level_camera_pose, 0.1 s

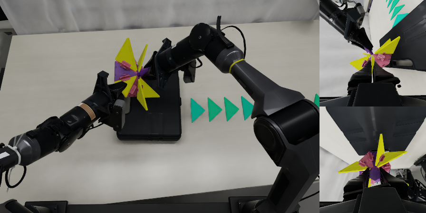R -11 570 393, -62 78 11, -14 2 -99, 26. L -83 559 335, 53 34 77, -8 93 -36, 4. Camera 762, 4 90 44, 100 -4 0
R497642348438578511486502401026 L479640334553534577492593464004

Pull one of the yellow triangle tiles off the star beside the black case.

R497643348438578511486502401000 L473637324553531579494594467000
